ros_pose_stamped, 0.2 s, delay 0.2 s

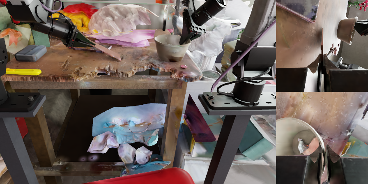R 364 -237 62, 55 45 -70, 40 -88 -25, 7. L 319 123 57, 46 -77 -43, 7 -46 89, 2. Camera -407 -2 274, 86 -7 -51, -6 -100 3
right_pose: {position: {x: 0.3639, y: -0.2366, z: 0.0616}, orientation: {x: -0.910, y: -0.148, z: -0.335, w: 0.194}}
right_gripper: {position: 0.0070}
left_pose: {position: {x: 0.3187, y: 0.1227, z: 0.0570}, orientation: {x: 0.832, y: 0.156, z: 0.186, w: 0.498}}
left_gripper: {position: 0.0022}

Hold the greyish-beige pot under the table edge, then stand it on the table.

right_pose: {position: {x: 0.3701, y: -0.2409, z: 0.0551}, orientation: {x: -0.913, y: -0.138, z: -0.337, w: 0.185}}
right_gripper: {position: 0.0000}
left_pose: {position: {x: 0.3093, y: 0.1210, z: 0.0503}, orientation: {x: 0.824, y: 0.134, z: 0.184, w: 0.519}}
left_gripper: {position: 0.0000}
